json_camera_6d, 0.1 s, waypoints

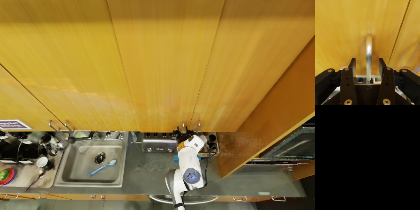R 143 137 950, 3 -43 90, 100 0 -3, 45. Camera 1553, -3 -58 -82
{"arm": {"position": [0.143, 0.137, 0.950], "rotation": [-0.018, -0.904, -0.427, 0.999, -0.005, -0.032], "gripper": 0.045}}

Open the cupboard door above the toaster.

{"arm": {"position": [0.145, 0.140, 0.949], "rotation": [-0.016, -0.905, -0.425, 0.999, -0.002, -0.033], "gripper": 0.044}}
